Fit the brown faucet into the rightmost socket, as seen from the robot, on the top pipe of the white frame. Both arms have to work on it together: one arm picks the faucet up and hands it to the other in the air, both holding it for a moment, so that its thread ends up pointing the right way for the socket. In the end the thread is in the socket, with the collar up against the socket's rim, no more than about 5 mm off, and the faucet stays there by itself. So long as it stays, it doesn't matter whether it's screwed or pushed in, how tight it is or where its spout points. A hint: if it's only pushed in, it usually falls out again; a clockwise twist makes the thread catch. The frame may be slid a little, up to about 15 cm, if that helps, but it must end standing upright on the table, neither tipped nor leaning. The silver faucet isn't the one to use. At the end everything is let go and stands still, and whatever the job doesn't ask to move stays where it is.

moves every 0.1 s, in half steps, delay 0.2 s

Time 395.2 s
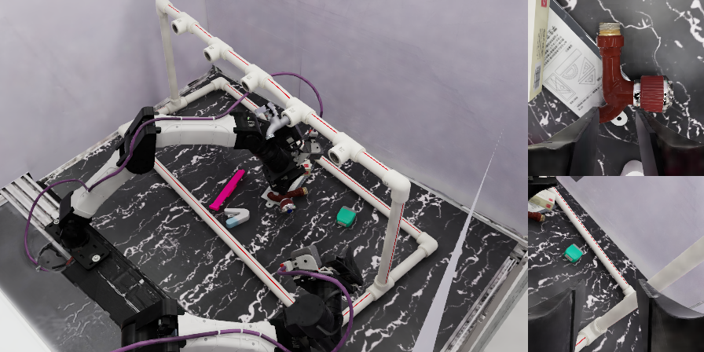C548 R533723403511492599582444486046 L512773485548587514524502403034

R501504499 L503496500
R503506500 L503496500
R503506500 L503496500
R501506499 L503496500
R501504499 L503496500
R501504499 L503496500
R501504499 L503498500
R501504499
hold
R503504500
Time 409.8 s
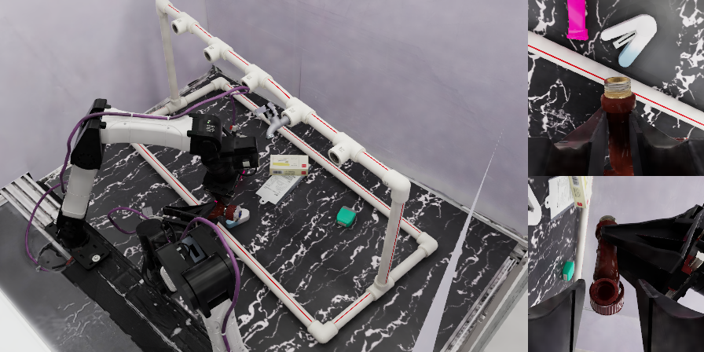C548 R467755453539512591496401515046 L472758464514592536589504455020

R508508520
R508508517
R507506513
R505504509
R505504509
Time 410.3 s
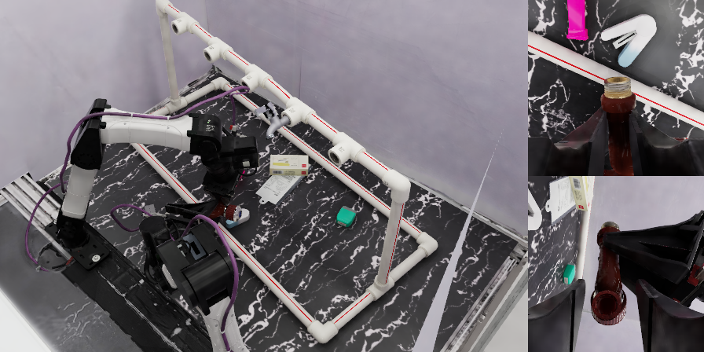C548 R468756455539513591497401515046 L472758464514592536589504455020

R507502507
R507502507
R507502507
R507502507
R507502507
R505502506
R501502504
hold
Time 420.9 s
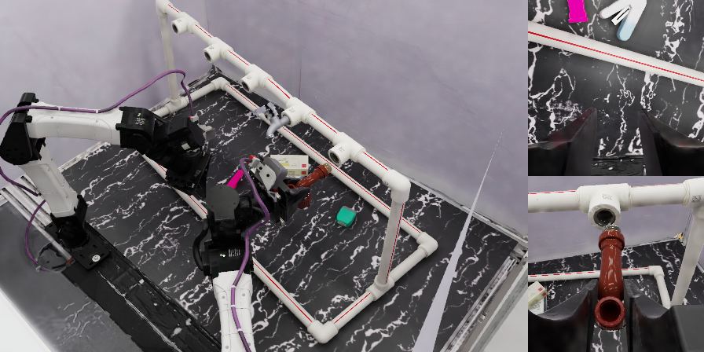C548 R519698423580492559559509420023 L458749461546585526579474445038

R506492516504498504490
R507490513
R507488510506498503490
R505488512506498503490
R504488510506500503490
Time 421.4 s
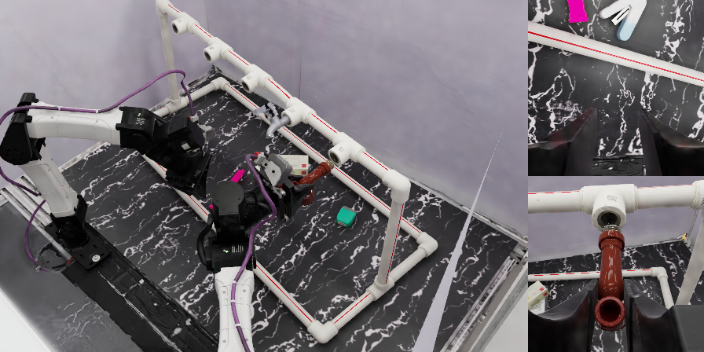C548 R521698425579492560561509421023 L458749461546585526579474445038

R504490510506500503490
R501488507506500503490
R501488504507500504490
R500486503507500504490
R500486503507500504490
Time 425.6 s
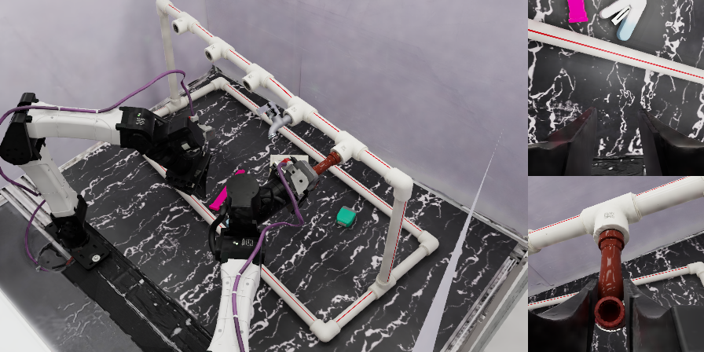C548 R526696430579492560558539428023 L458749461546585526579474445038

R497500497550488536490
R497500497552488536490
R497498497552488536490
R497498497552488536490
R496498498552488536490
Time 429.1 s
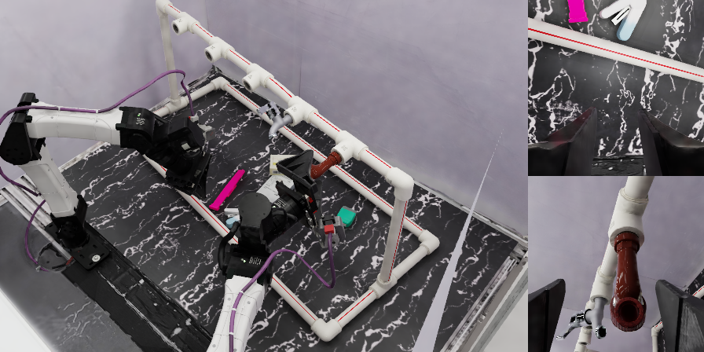C548 R526694429576488564522597492081 L458749461546585526579474445038

R466532469490504498500
R477536475487506498500
R488542484482508498500
R492544488480508496500
R492542491480508496500
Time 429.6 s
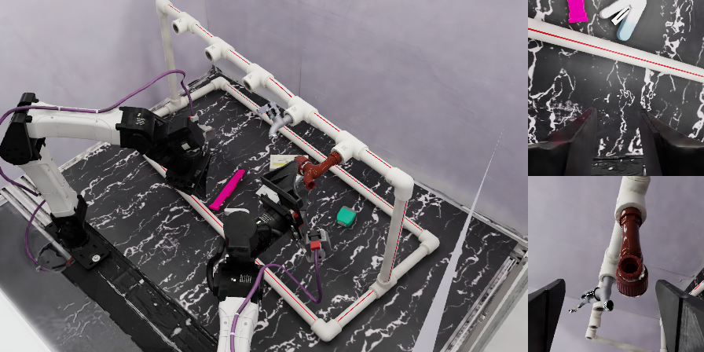C548 R518694424574485566522598497081 L458749461546585526579474445038

R489544491480506496500
R488544492480504496500
R488540492480504496500
R490540493480506496500
R493542498479506495500
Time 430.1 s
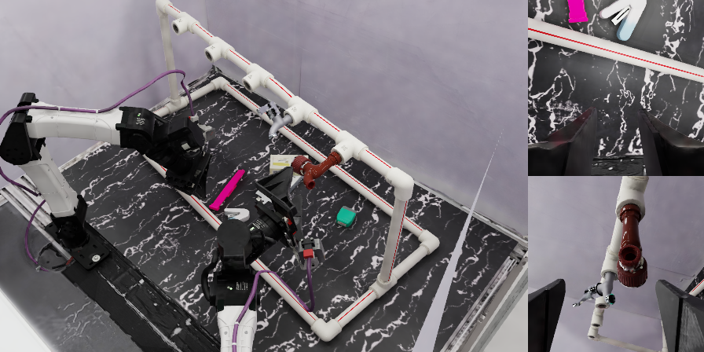C548 R515694420575485565521598499081 L458749461546585526579474445038

R497544503479504495500
R500540503479504495500
R500536503482504495500
R500534503482504495500
R500536506482502495500
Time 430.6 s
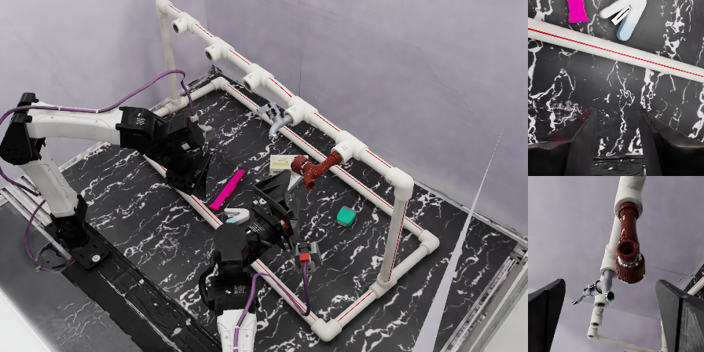C548 R514695419575485564521598498081 L458749461546585526579474445038

R498534507482502495500
R498534507482502495500
R498534507482502495500
R498534507482502495500
R498534507482502495500
R497532506482500495500
R497528506486500497500
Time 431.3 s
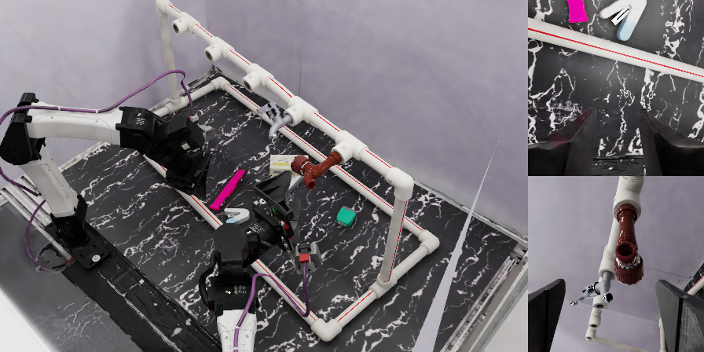C548 R515696418576486563521598497081 L458749461546585526579474445038

R498520504490500498500
R498514504493500498500
R500510503494500500500
R500510503
R500508503
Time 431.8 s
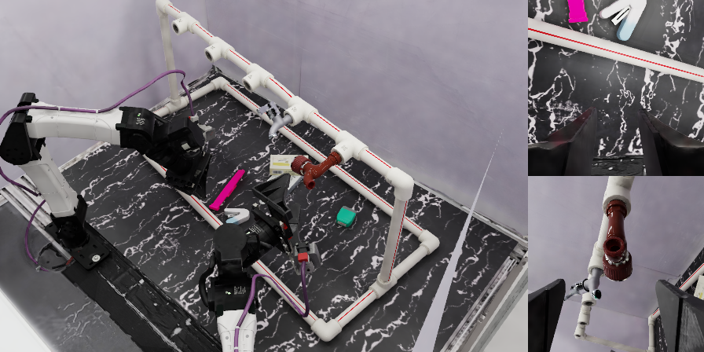C548 R514698419576488564523597492081 L458749461546585526579474445038

R500508503
R500506503
R500506503
R499506501
R499506501
R500506503
R500506503
R500506503
R500506503
R500506503
R500506503
R500504503
R500504503
R500504503
hold
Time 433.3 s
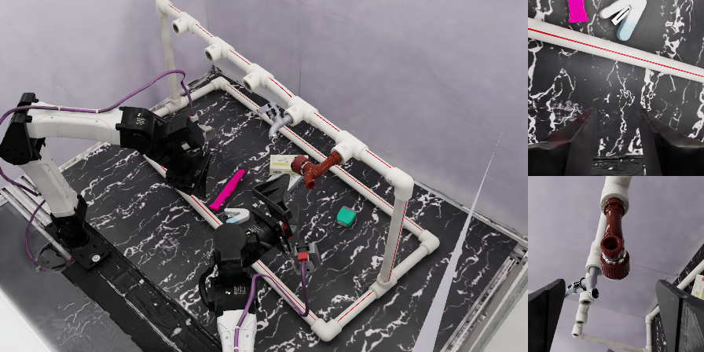C548 R514699419576488564523597491081 L458749461546585526579474445038

hold
hold
hold
hold
hold
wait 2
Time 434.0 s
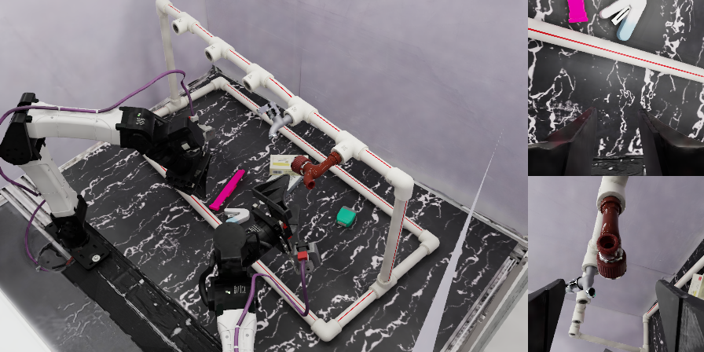C548 R514700419576489564523597489081 L458749461546585526579474445038

done
